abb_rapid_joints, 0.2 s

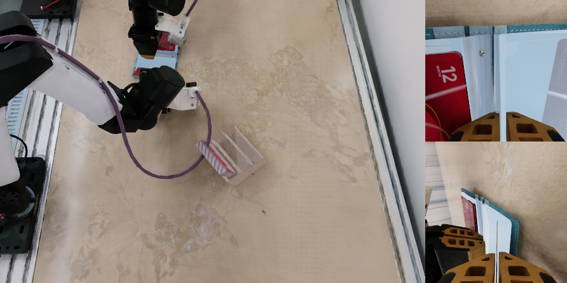R joints 30 109 40 25 -43 57, 283 -11 34, 12 85 -51, -8 -50 -86, 0. L joints -37 104 59 -36 13 -32, 247 74 16, -2 -26 -96, -11 -96 26, 0. Camera 382 -537 753, 2 44 -90, 100 -3 1
T_ROB_R: MoveAbsJ [29.8,108.9,40.1,24.8,-43.5,56.8], vmax, fine, tool0;
T_ROB_R: g_MoveTo 0.3;
T_ROB_L: MoveAbsJ [-36.7,104.4,59.0,-36.1,13.3,-32.4], vmax, fine, tool0;
T_ROB_L: g_MoveTo 0.0;

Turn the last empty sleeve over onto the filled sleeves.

T_ROB_R: g_MoveTo 0.0;
T_ROB_L: MoveAbsJ [-35.7,100.5,61.6,-43.1,15.3,-30.5], vmax, fine, tool0;
